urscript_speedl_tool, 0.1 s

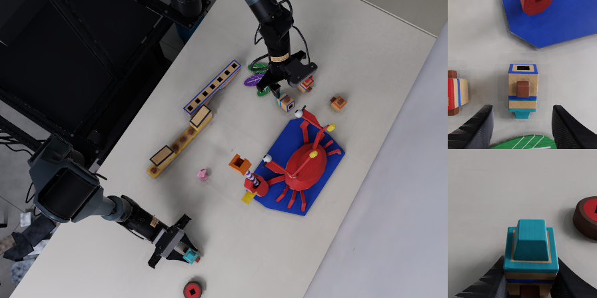R -98 942 -96, 70 49 -52, -60 0 -80, 31. L 175 877 371, 25 92 -31, -78 0 -63, 51. Camera 964, 0 98 21, 100 0 0

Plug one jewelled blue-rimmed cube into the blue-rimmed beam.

speedl(in_tool([0.000, 0.000, 0.000, -0.04, -0.01, 0.02]), a=5) # right
rq_move(255) # right
speedl(in_tool([0.000, 0.000, 0.000, 0.00, 0.00, 0.00]), a=5) # left
rq_move(123) # left
